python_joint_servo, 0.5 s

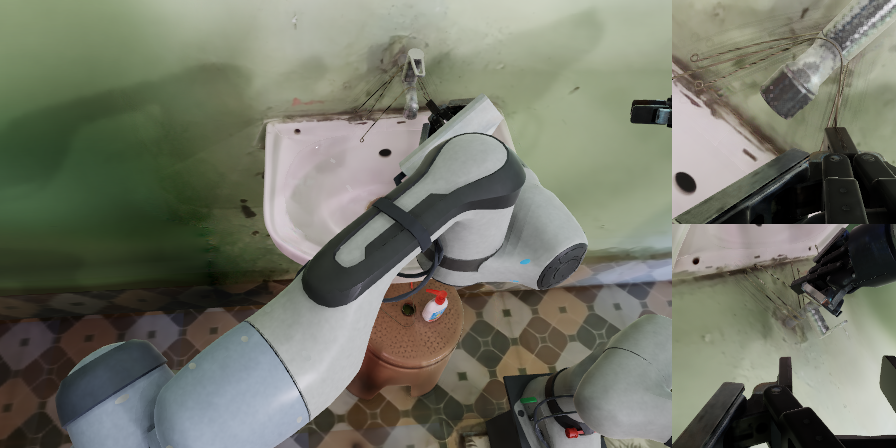R joints 36 -73 -16 -133 24 118 -7, 250 -263 1074, 44 82 -36, -66 57 50, 56. L joints -8 -25 -52 -112 56 114 50, 371 -39 965, 95 19 -26, 31 -72 62, 2. Camera -156 178 1511, 51 -7 -86, -8 -100 4
right.servo_j([0.633, -1.279, -0.283, -2.314, 0.421, 2.051, -0.118])
right.gripper.move(0.056)
left.servo_j([-0.141, -0.433, -0.912, -1.955, 0.981, 1.989, 0.879])
left.gripper.move(0.002)

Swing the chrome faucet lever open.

right.servo_j([0.633, -1.279, -0.283, -2.314, 0.421, 2.050, -0.118])
left.servo_j([-0.151, -0.425, -0.905, -1.944, 0.979, 1.981, 0.884])
left.gripper.move(0.000)
